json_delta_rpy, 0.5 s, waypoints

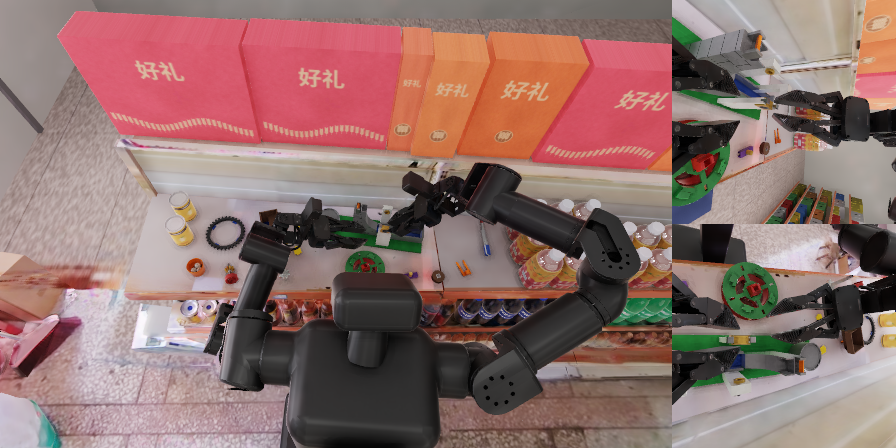R 432 -84 122, 4 57 -82, 100 -8 -1, 23. L 415 5 89, 16 -92 -34, -98 -17 0, 32. Camera -167 46 1088, 53 3 -85, 8 -100 1

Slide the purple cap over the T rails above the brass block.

{"right": {"position": {"x": -12.8, "y": -20.6, "z": 40.0}, "rotation": {"roll": 0.0, "pitch": -0.2, "yaw": -0.1}, "grip": 0.31}, "left": {"position": {"x": 0.0, "y": 0.1, "z": 0.1}, "rotation": {"roll": 0.0, "pitch": -0.1, "yaw": -0.1}, "grip": 0.30}}
